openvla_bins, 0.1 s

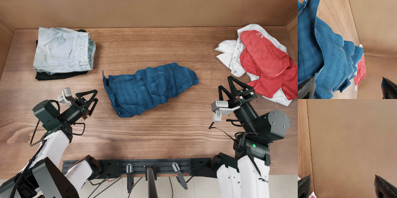R 269 -52 571, -38 -86 34, 7 -40 -92, 66. L -225 -9 683, 61 -62 49, 24 -45 -86, 72. Camera 790, 0 -31 -95

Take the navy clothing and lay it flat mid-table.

128 128 128 128 128 128 178 128 128 128 128 128 128 194
